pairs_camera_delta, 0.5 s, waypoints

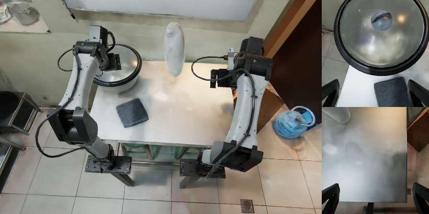R 253 -98 714, -1 3 100, 100 5 1, 98. L -247 -181 802, -14 -2 99, 98 -16 14, 91. Camera 877, 2 -49 -87

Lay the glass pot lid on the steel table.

L: position x=-3 y=-78 z=+88 rotation rx=+11.8 ry=-11.3 rz=-13.7 grip=-3
